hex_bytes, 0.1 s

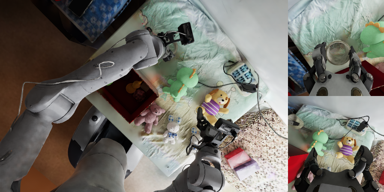R 288 614 -181, 31 58 75, 92 1 -38, 121. L 116 689 85, 49 86 16, 30 0 -95, 66. Camera 810, 1 98 -18, 100 -1 0

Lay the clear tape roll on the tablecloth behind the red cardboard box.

8008008008008008000007BB7EE8D3800800800CAE
